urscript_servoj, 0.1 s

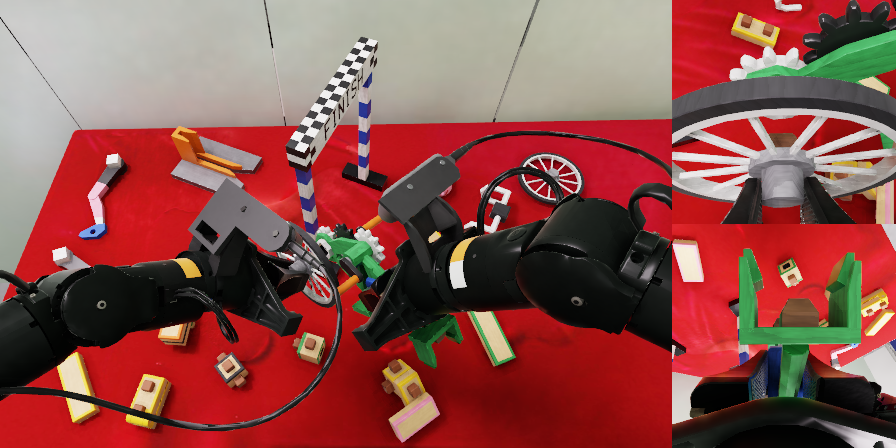R joints 52 76 -59 6 44 4, 207 -35 244, 26 49 -83, -69 70 19, 24. L joints -36 72 -41 -39 22 34, 239 62 219, 36 -61 -71, -70 -68 23, 16. Camera 13 -3 693, 52 3 -85, -1 -100 -4
servoj([0.9041, 1.3240, -1.0239, 0.1131, 0.7759, 0.0783]) # right
rq_move(194) # right
servoj([-0.6331, 1.2561, -0.7199, -0.6808, 0.3818, 0.5910]) # left
rq_move(213) # left

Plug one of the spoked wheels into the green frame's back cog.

servoj([0.9071, 1.3333, -1.0507, 0.1061, 0.8119, 0.1006]) # right
rq_move(255) # right
servoj([-0.6376, 1.2700, -0.7351, -0.6570, 0.3755, 0.6030]) # left
rq_move(255) # left
